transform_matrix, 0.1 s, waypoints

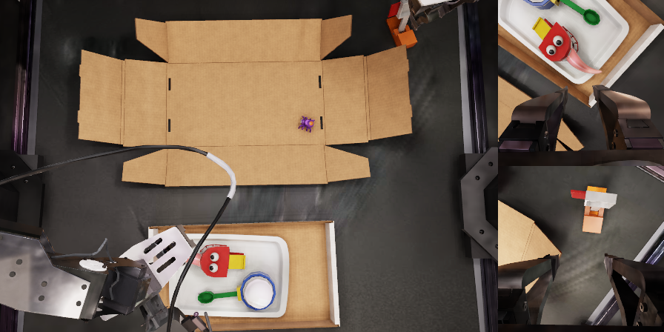R 299 -285 128, -2 2 -100, 43 -90 -3, 45. L -84 132 106, 2 -13 -99, -60 79 -12, 28. Camera -10 5 717, 12 0 -99, 0 -100 0
right matrix: 0.903 0.429 -0.022 0.299 0.429 -0.903 0.023 -0.285 -0.010 -0.030 -0.999 0.128; gripper: 0.045
left matrix: -0.803 -0.596 0.022 -0.084 -0.593 0.794 -0.132 0.132 0.061 -0.119 -0.991 0.106; gripper: 0.028

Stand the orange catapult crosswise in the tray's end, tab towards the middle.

right matrix: 0.918 0.395 -0.041 0.312 0.395 -0.919 -0.001 -0.294 -0.038 -0.015 -0.999 0.102; gripper: 0.044
left matrix: -0.797 -0.603 0.017 -0.069 -0.599 0.787 -0.149 0.142 0.077 -0.128 -0.989 0.112; gripper: 0.023
